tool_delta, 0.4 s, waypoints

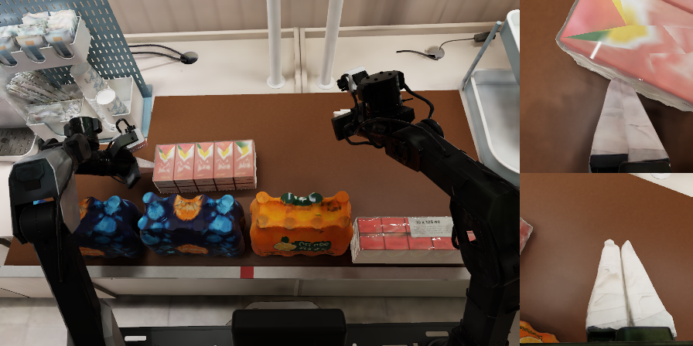R 133 674 501, -30 65 70, 92 1 39, 0. L -316 829 472, 59 75 31, 46 1 -89, 0. Camera 908, -5 88 47, 100 6 0

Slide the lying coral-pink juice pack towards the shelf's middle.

R500500500 L505504505499499502500
